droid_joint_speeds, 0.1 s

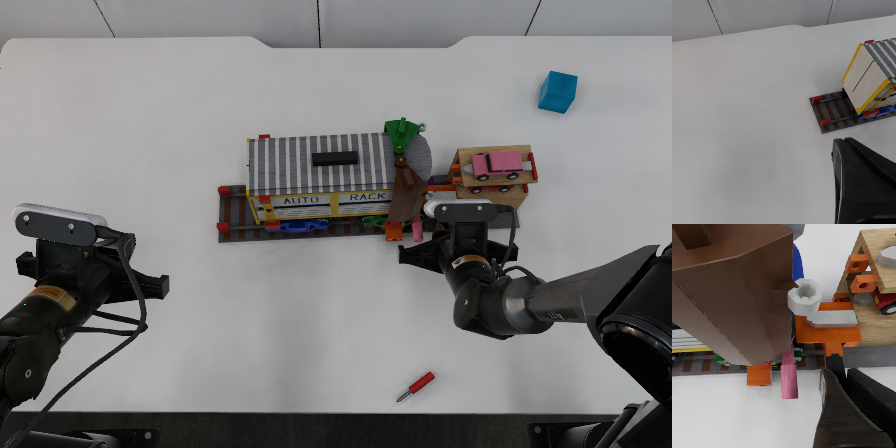R joints 42 107 -28 56 -37 -19, 313 -163 77, 71 3 -71, 1 -100 -2, 13. L joints -9 46 -21 -7 18 8, 244 259 233, 75 -15 -65, -19 -98 1, 0. Camera 11 5 845, 38 0 -92, -2 -100 -1

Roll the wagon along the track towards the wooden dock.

[-0.07, 0.04, -0.09, -0.03, 0.05, -0.05, 1.00, 0.00, 0.00, 0.00, 0.00, 0.00, 0.00, 1.00]
